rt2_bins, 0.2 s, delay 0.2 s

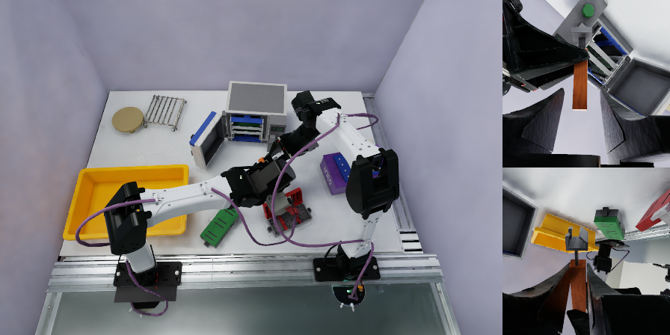R 306 -79 166, -9 52 -85, -85 -48 -21, 18. L 277 -53 202, 69 -29 -67, -27 75 -60, 46. Camera -168 7 956, 49 -2 -87, -3 -100 1

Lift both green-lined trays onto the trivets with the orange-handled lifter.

0 128 128 128 128 128 128 255 128 128 128 128 128 128 112
